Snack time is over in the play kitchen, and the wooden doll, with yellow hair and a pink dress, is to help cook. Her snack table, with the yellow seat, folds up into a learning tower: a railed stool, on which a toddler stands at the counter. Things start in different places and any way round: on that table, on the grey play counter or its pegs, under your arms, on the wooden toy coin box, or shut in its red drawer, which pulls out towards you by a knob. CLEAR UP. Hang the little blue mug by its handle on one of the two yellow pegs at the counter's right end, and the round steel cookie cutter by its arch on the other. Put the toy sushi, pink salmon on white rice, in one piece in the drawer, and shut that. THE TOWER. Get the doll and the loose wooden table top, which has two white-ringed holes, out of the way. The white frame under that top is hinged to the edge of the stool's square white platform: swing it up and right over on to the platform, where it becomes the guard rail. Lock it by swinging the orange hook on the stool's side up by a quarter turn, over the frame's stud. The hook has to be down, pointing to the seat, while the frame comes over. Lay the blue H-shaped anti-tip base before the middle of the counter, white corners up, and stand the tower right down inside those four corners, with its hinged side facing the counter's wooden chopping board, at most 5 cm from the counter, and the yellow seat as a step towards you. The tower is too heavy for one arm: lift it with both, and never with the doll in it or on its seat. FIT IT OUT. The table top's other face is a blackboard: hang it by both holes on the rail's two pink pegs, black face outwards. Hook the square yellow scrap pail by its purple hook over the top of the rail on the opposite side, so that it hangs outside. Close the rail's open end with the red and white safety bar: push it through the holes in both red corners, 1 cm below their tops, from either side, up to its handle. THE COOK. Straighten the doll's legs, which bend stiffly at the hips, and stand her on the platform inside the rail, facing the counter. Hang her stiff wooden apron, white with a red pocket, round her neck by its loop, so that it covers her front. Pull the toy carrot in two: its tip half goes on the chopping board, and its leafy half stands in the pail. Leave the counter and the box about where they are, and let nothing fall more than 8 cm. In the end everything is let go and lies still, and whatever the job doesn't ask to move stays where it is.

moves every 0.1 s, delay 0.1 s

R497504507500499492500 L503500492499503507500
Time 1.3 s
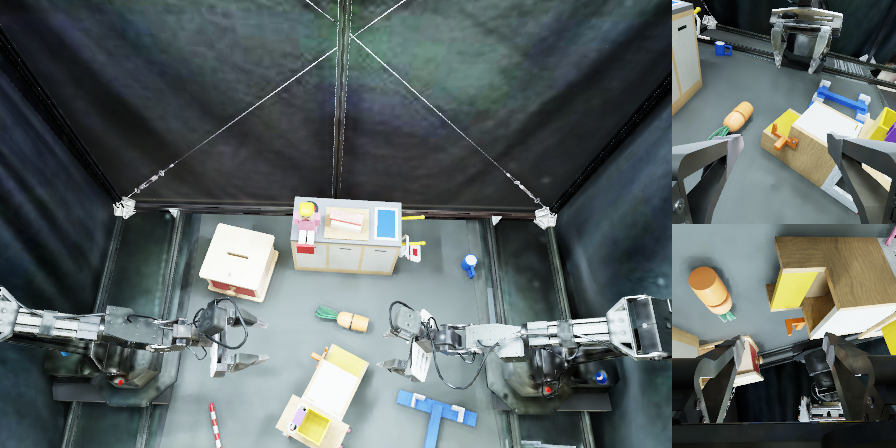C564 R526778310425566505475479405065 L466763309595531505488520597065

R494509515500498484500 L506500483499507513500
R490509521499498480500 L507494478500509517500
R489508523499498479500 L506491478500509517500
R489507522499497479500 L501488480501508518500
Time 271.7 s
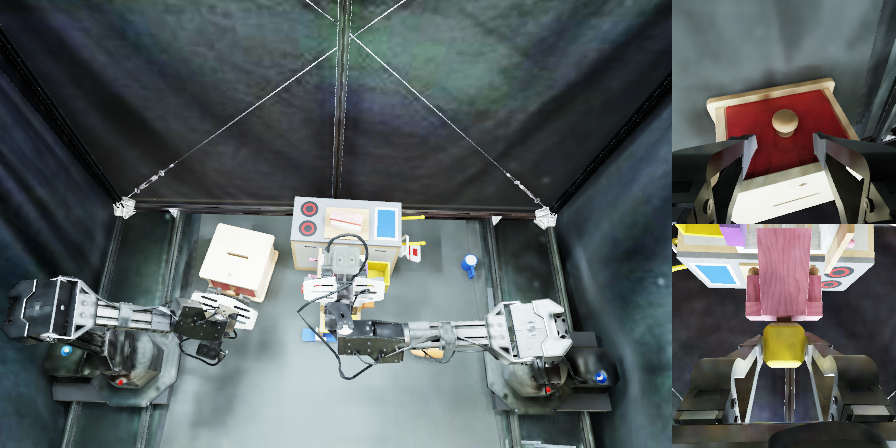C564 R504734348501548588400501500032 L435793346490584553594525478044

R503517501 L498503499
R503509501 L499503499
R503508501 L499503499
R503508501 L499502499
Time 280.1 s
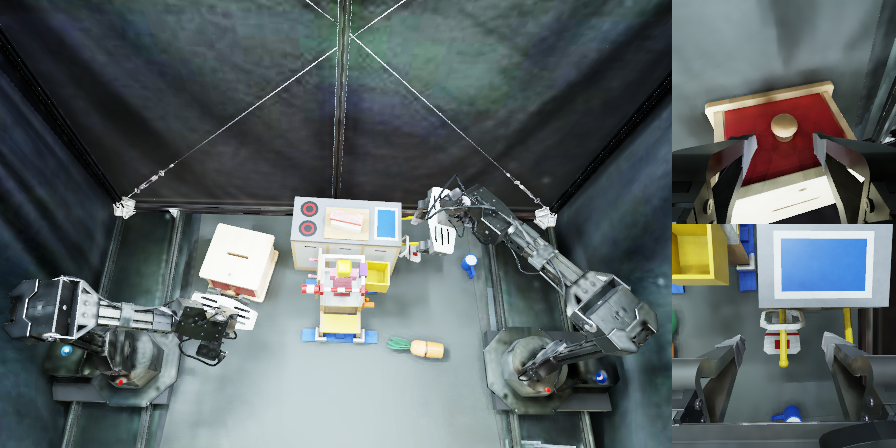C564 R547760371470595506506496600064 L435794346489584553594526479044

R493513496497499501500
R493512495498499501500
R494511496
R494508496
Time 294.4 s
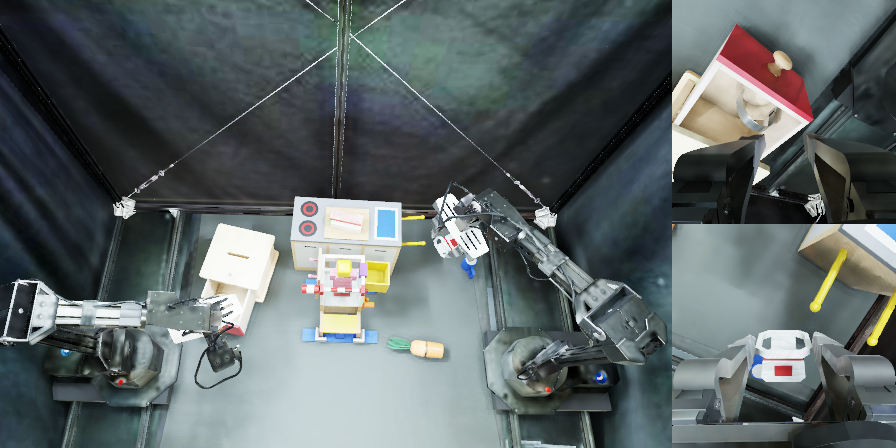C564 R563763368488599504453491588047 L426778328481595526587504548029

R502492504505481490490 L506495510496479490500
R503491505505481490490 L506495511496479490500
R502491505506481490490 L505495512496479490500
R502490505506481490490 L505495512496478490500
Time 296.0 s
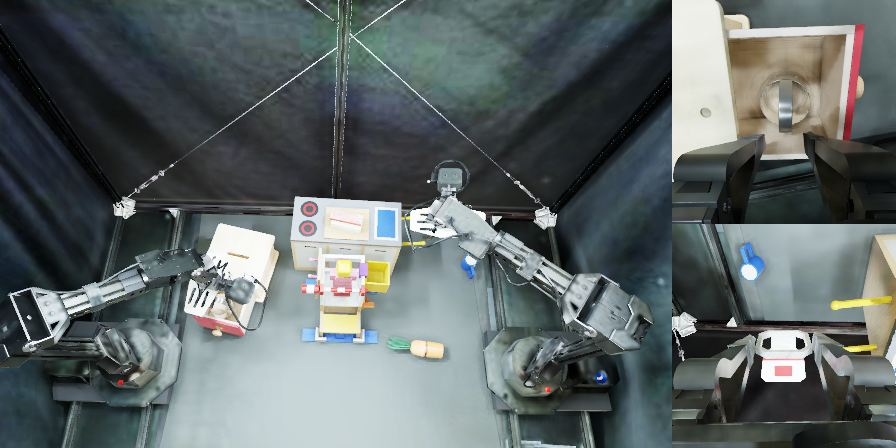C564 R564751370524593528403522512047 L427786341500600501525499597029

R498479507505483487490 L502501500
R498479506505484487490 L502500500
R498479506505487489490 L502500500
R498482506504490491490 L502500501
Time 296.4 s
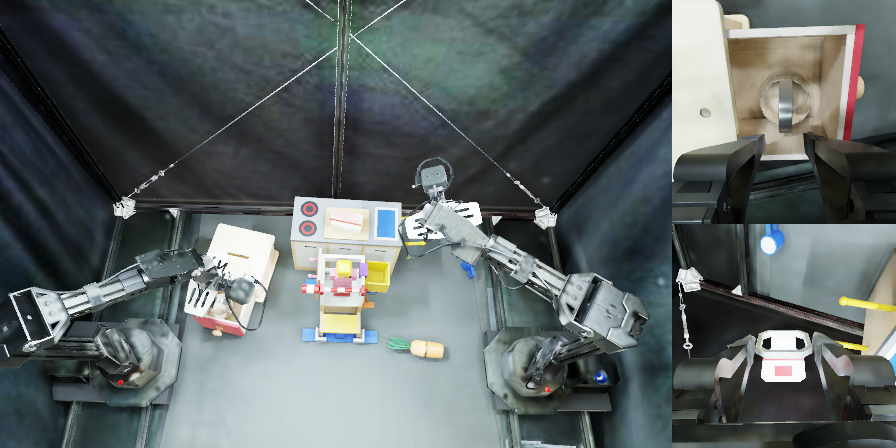C564 R563745371531587538407537491047 L427786341500600501525499597029

R498484505504493493490 L502500500
R499487505504495494490
R498487504504495494490 L502500501
R498487504503494494490 L502500501
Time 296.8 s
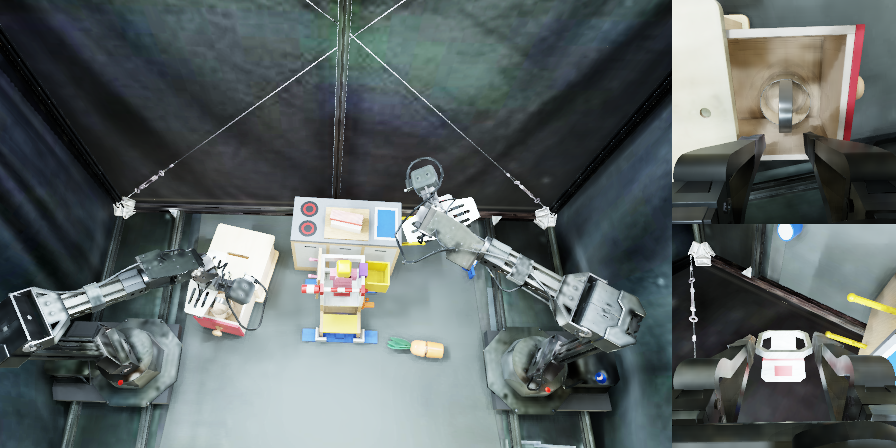C564 R562741372535584542412545483047 L427786341500600501525499597029

R498487504503494495490 L502500500
R500489504503497497490 L502500500
R500492504503499499490 L502500501
R501494503 L502500501
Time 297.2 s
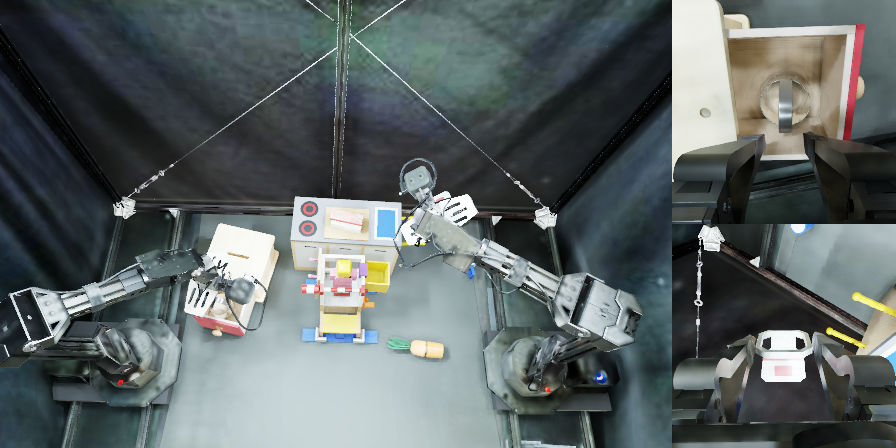C564 R561739372537581546417551477047 L427786341500600501525499597029

R500494503 L503500500
R500495503 L502500501
R500495503 L502500501
R500495504 L503500500
R500494503 L502500500
R500495503 L502500501
R500495503 L502500501
R500495503 L503500500
R500495503 L502500500
R501495504 L502500501
R500495503 L502500501
R499486503503496495490 L502500501
R496478503504490489490 L502500500
R494472501505487486490 L502500501
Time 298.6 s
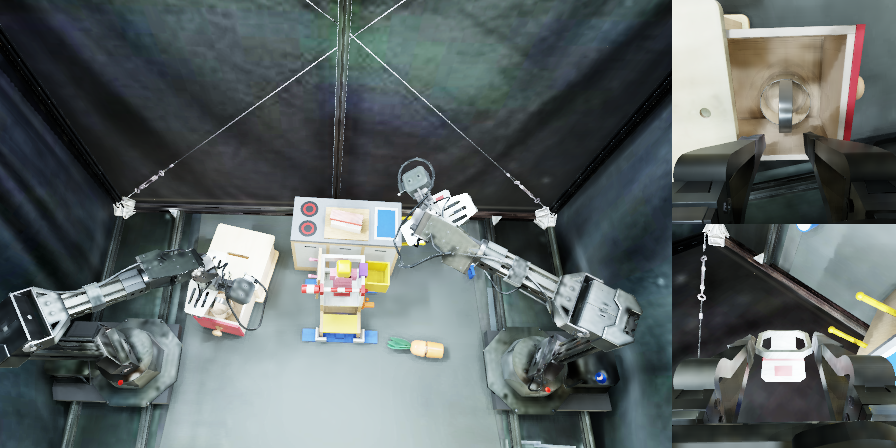C564 R561737372538579548421555473047 L427786341500600501525499597029

R493470500506487484490 L502500500
R492471498505487484490 L502500500
R492472498505488484490 L502500500
R490474498504488484490 L502500500
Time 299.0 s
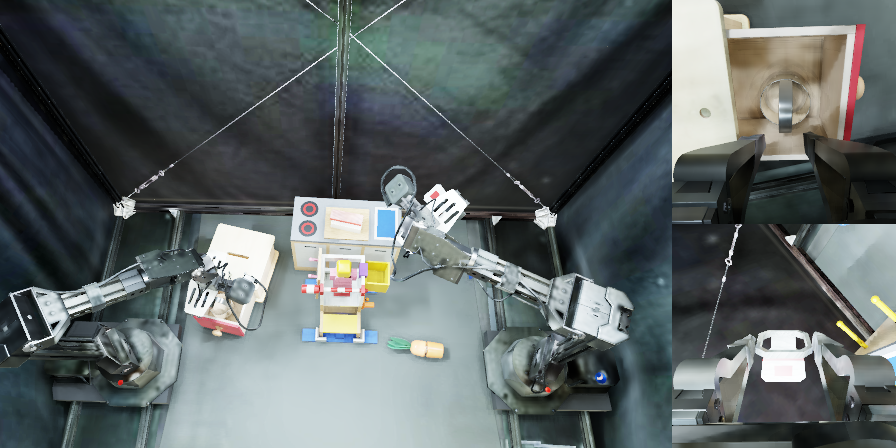C564 R558729371543569558440570461047 L427786341500600501525499597029

R489476498504488484490 L502500501
R488479498504488484490 L502500500
R487481498504488484490 L502500500
R486484498503488484490 L502500500
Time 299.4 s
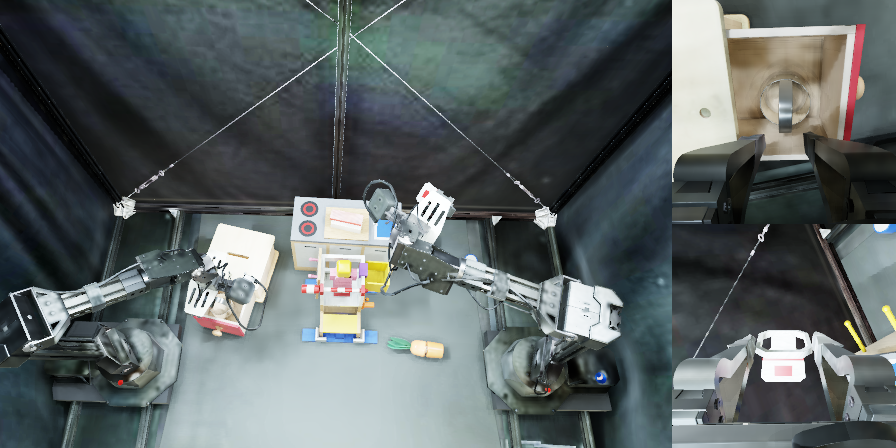C564 R554723369546558567465581454047 L427786341500600501525499597029

R485486498503488484490 L502500500
R485489498502488484490 L502500500
R484490499502487485490 L502500501
R483492499502487485490 L502499501
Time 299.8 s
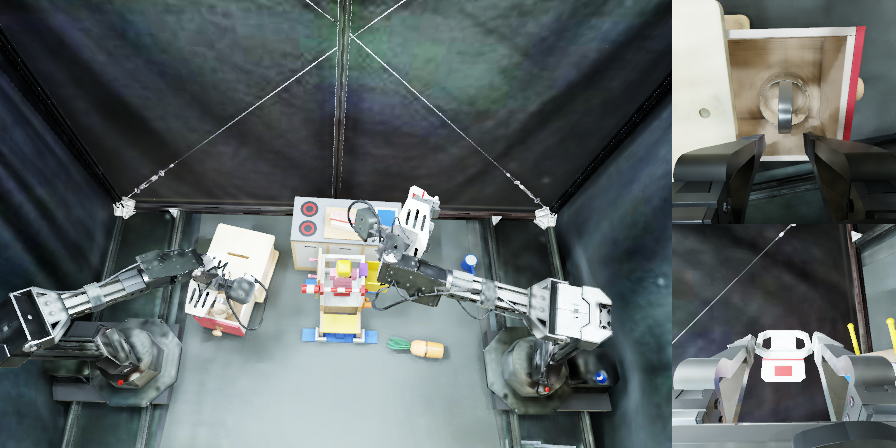C564 R548720368546548575492586449047 L427786341501600501524499597029

R482494499502487485490
R481497499502487484490
R481500498501488483490
R481501497501488483490
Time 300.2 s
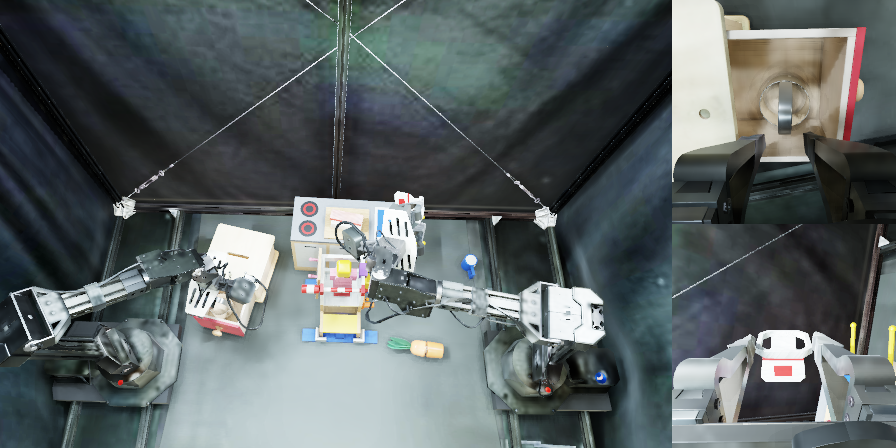C564 R542720366541540582519584449047 L427786341501600501524499597029

R481501496502488482490
R480501495502488482490
R479501494502488482490
R479502493502489483490
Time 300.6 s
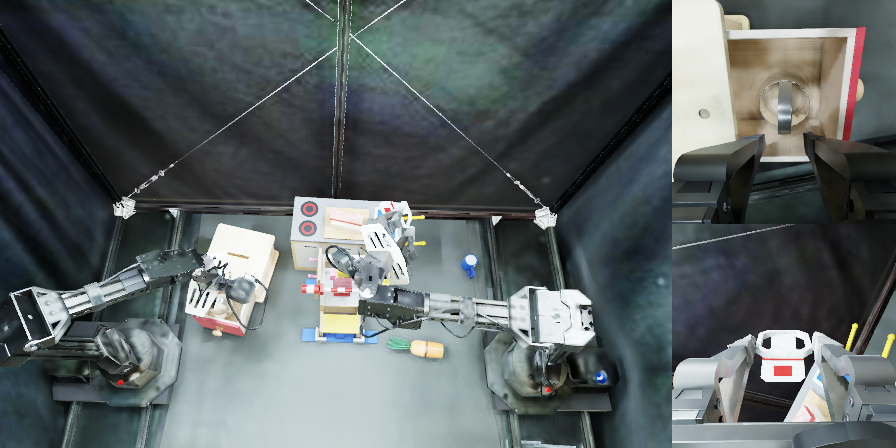C564 R534722364536532587546575453047 L427786341501600501523499597029

R480501493503489483490
R479502491503489482490
R479501491503489481490
R479502489504489482490
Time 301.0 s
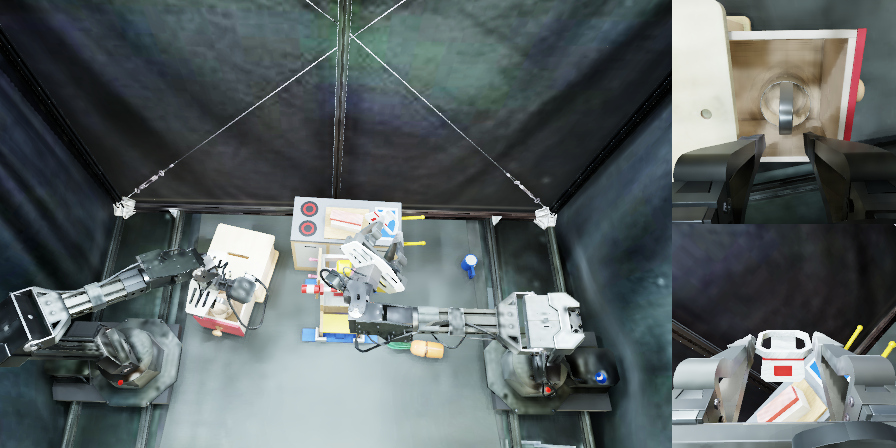C564 R526724361530524592569562462047 L428786341501600501523499597029

R479501489504489482490
R479502488504489482490
R479502488504489481490
R479502487505490481490
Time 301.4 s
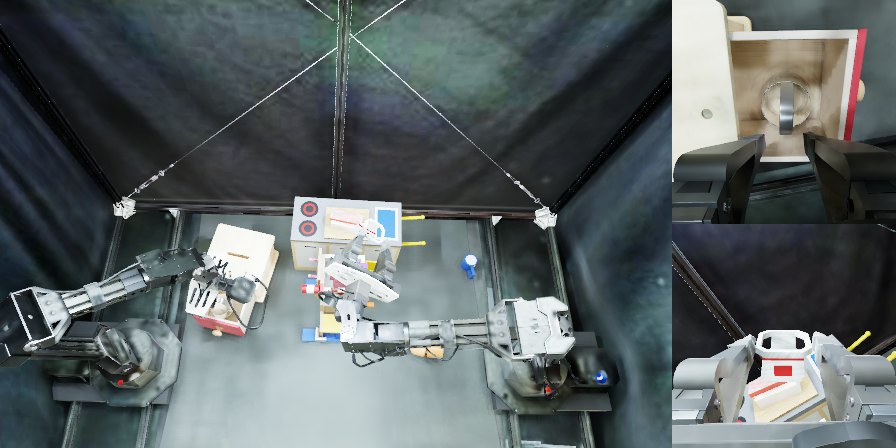C564 R518727357521516596586543474047 L428786341501600501523499597029

R479502486505490481490
R479502485506490482490
R479503484506490482490
R480505483506491483490
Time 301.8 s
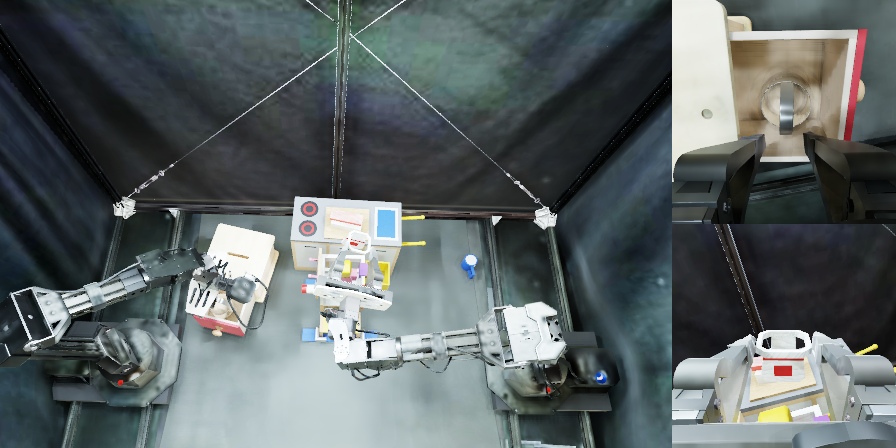C564 R511729351512508599597521487047 L428786341501600501523499597029

R483506485505492485490
R487505489505494488490
R493505494504496493490
R497506497503498497490
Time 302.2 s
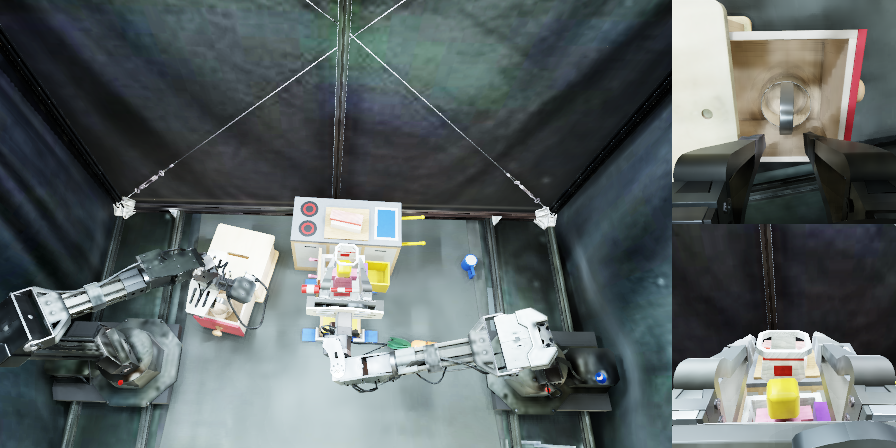C564 R505733347504503600600504496047 L428786341501600501523499597029

R499506500
R500504499
R501503500
R501503500
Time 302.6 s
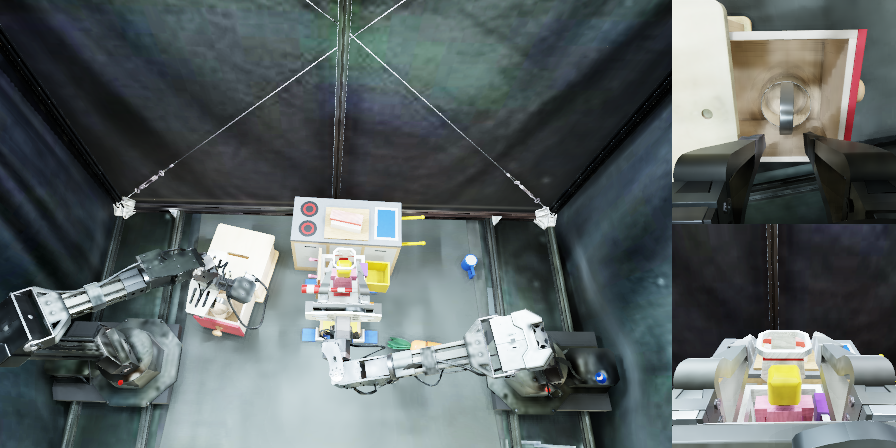C564 R504737346503502600600500497047 L428786341501600501523499597029

R501503499502499501490
R501502500
hold
R501497501
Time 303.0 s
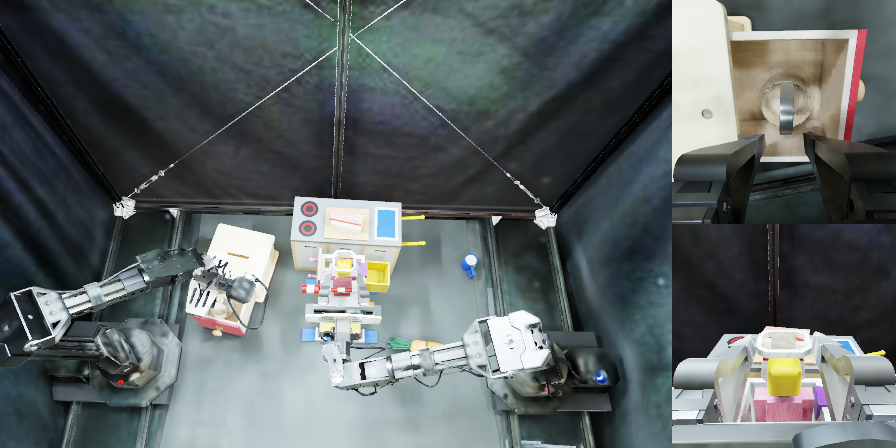C564 R504739345502502600600499498047 L428786341501600501523499597029

R501496501
R501495501
R501495500
R501496500
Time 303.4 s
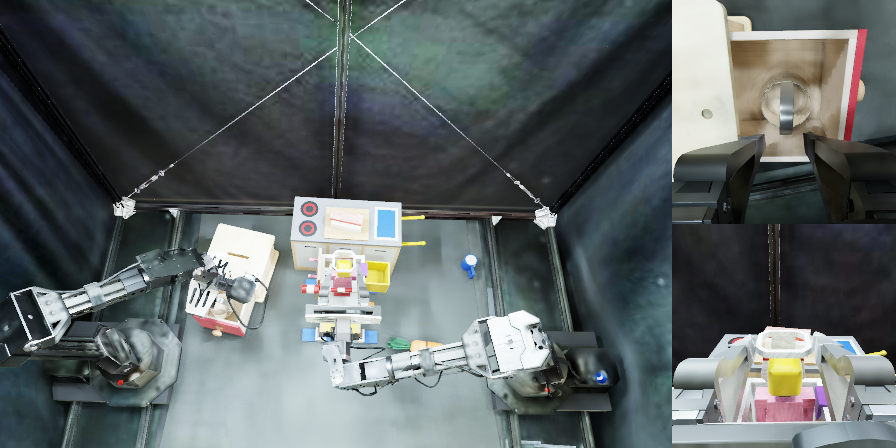C564 R504739345502501600600500498047 L428786341501600501523499597029

R501497500
R501496500
R501496500
R501496500
R501496500
R501497500
R501496500
R501497500
R501497500
R501496499502500501490
R501497498504500500490
R501498498
R500500499
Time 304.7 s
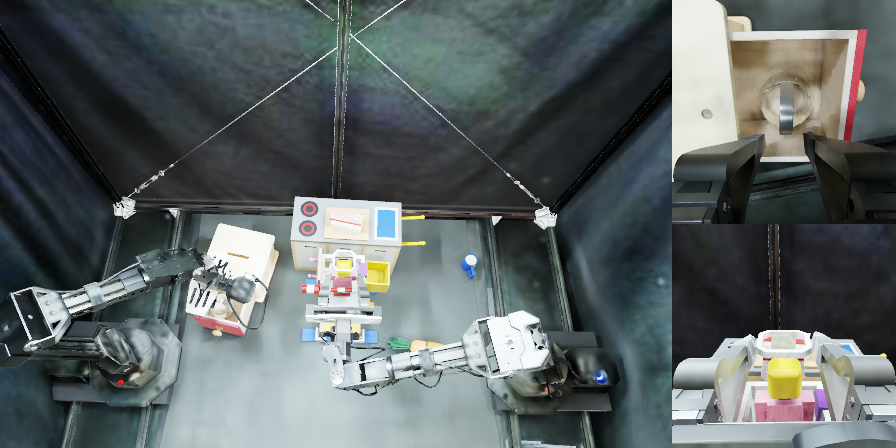C564 R504738345502499600600500498047 L428786341501600501523499597029

hold
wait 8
R500507500
R501515500
R500514499
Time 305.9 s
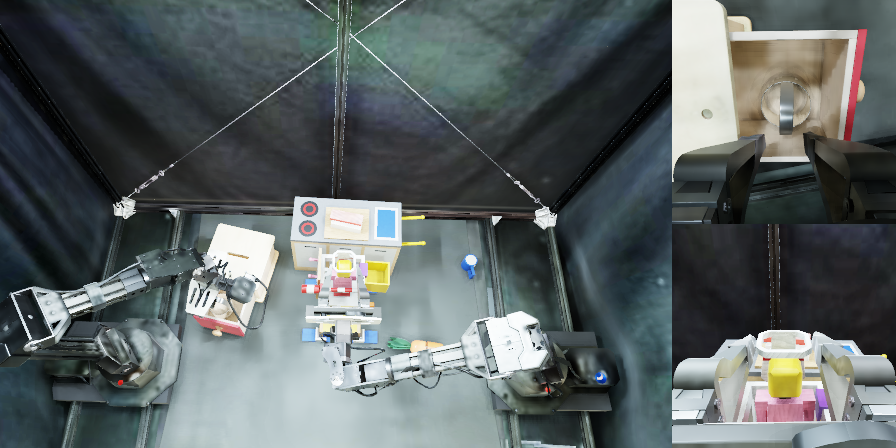C564 R504739345502497600600501498047 L428786341501600501523499597029

R501514499
R501515499
R501516499
R501511500
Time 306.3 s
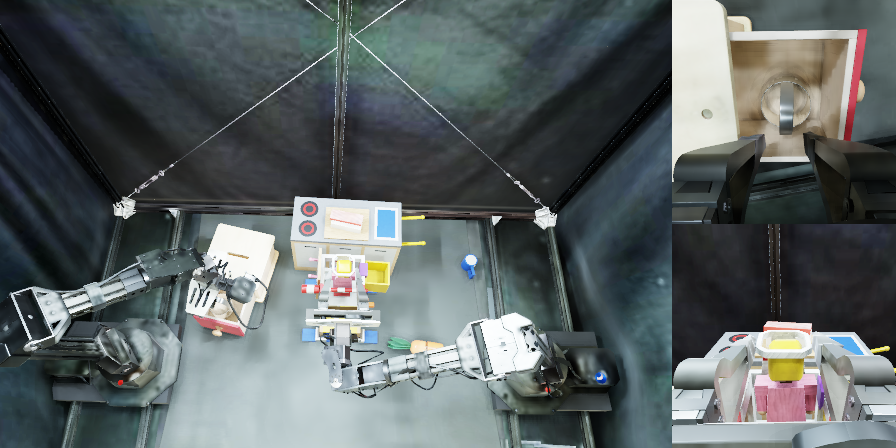C564 R504744345502497600600501498047 L428786341501600501523499597029

R502509500
R502509500
R502510499
R501511499
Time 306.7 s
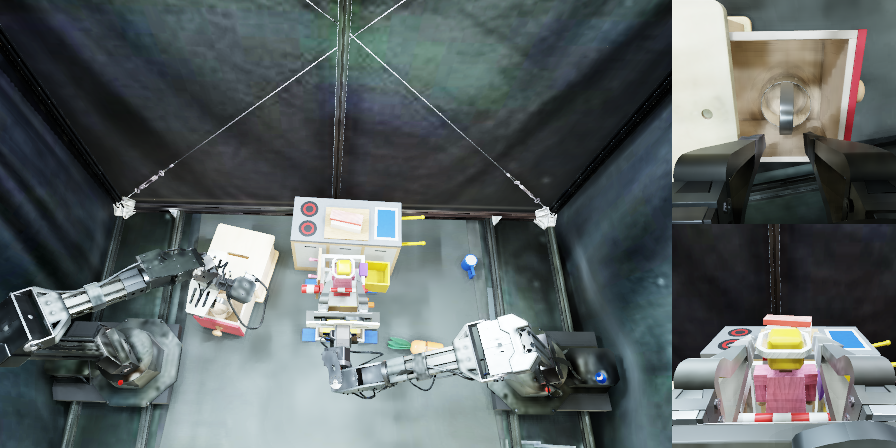C564 R504747345502497600600501498047 L428786341501600501523499597029

R501511499
R501509500
R501505500
R502503500
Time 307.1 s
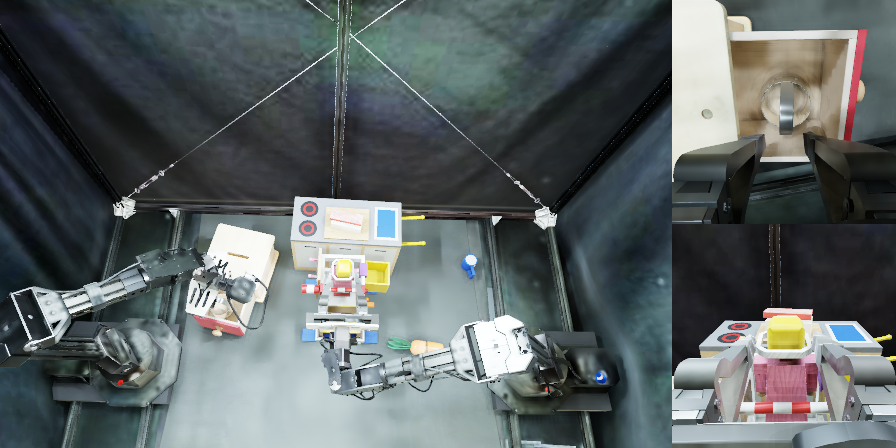C564 R504749344502497600600501498047 L428786341501600501523499597029

R502503500
R502502500
R501502500
R502503500
R502501500
R502502500
R502502500
R502502500
R502502500
R501501500
R501501500
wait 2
R501501500499500500516
R501501500499500499516
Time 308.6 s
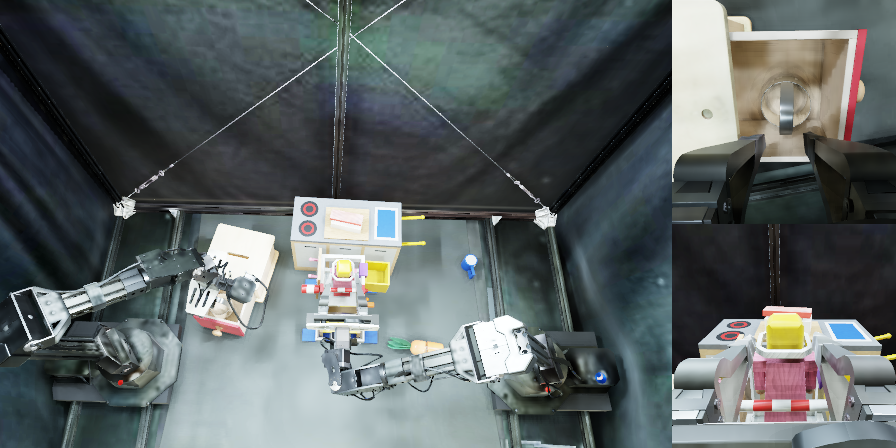C564 R504750344502497600600501498047 L428786341501600501523499597029

R501501500499500500514
hold
hold
hold
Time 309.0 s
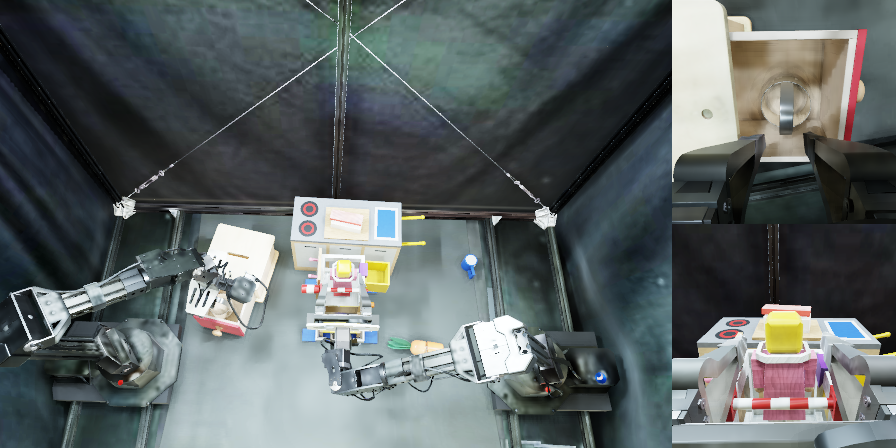C564 R504750344502498600600500498061 L428786341501600501523499597029

hold
L500507500
R500498501 L500512500
R500498500 L499515499
R500498500 L497512498
R500498500 L497511498
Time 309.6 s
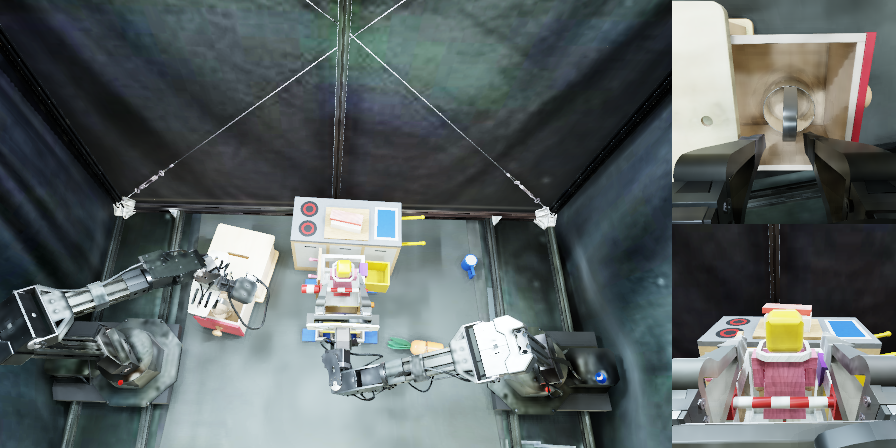C564 R504751344502498600600500498061 L428788341502600501523498597029

R501498501 L497511498
R501498500 L497512498
L497512498
R501498501 L496512498
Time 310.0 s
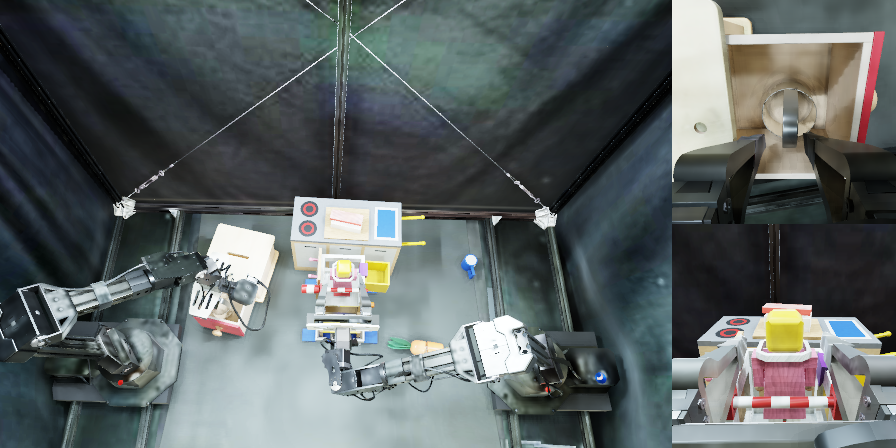C564 R504751344502498600600500498061 L429791342502600501523498597029

L496510498
R500497500 L496507498
R500498500 L497504498
R501498500 L496504499499500501472
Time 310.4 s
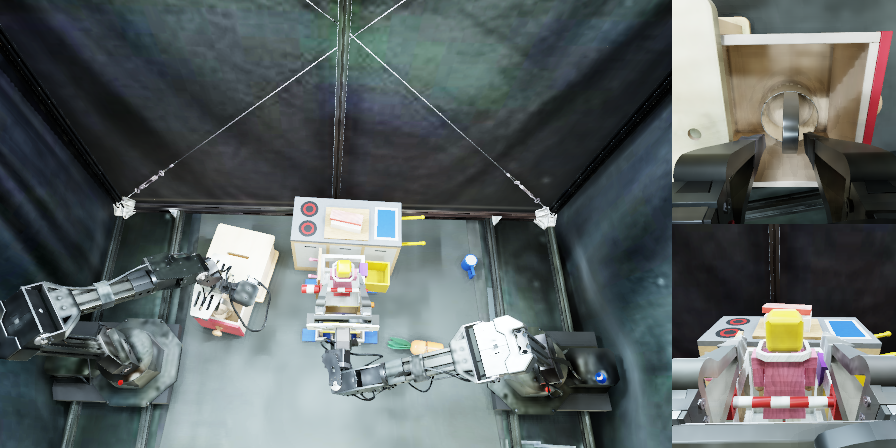C564 R504751344502498600600500498061 L429793342502600501523498597029

R500497500 L496504498499500501472
R500498500 L497503498499500501485
R500498500 L496504498499500501490
R500497500 L496504498499500501490
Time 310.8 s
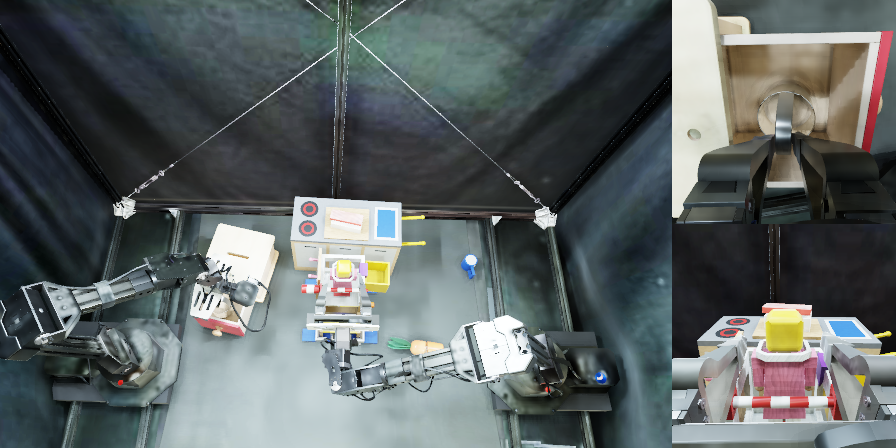C564 R504750344502498600600500498061 L429793342502600501523498597011

L497503498499500501490
L497503498
R500497500 L496503498
R500498500 L496503499
R500497500 L497503498
R500497500 L497503498
R500497500 L496504498
R500498500 L496504498
R500498500 L496503498
R500497500 L496504498
R500497501 L496504498
L496504498
L496504498
L496503498
L496504498
L497503498
L496504498
R500500486 L498496495
R499499472 L499488493
R500505460499495498500 L499476493
R501511456497491496500 L503467496
R502510472497493496500 L503475497
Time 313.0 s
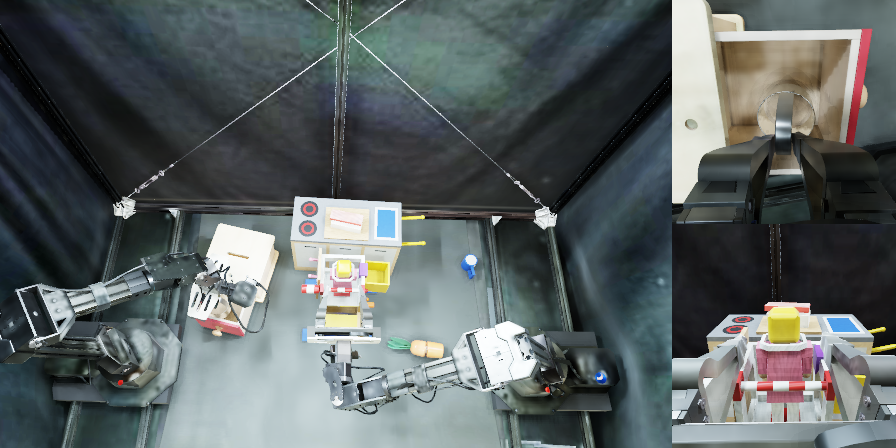C564 R505750335499499600600501501061 L428788340500600500523500597011

R504512476495490496500 L502473498
R507517477494486495500 L502468498
R508520471492482495478 L502461499
R507522467492480495478 L503459498
